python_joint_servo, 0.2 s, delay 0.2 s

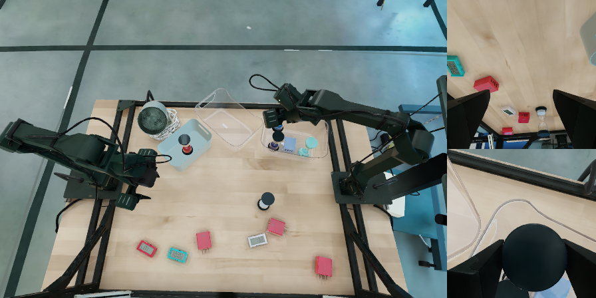R joints -29 86 70 -49 20 38, 229 -194 165, 49 15 -86, 29 -96 -1, 45. L joints -13 55 53 -62 0 0, -53 251 174, -10 -41 -90, 97 -25 0, 69. Camera -262 24 935, 41 0 -91, 2 -100 1
right.servo_j([-0.510, 1.509, 1.214, -0.859, 0.346, 0.663])
right.gripper.move(0.045)
left.servo_j([-0.224, 0.966, 0.917, -1.084, 0.000, 0.008])
left.gripper.move(0.069)

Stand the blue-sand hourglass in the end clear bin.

right.servo_j([-0.509, 1.543, 1.020, -0.630, 0.345, 0.661])
right.gripper.move(0.000)
left.gripper.move(0.070)
